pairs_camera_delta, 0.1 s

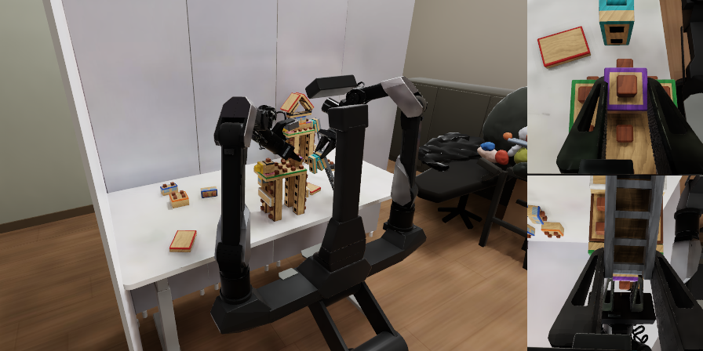R 206 -80 1182, -58 81 3, 47 37 -80, 31. L 112 -63 1130, 72 40 57, 44 37 -82, 31. Camera 613, 0 -91 -41

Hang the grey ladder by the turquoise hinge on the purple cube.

R: position x=-13 y=-5 z=-10 rotation rx=-0.3 ry=-0.7 rz=+2.6 grip=-31 | L: grip=-31
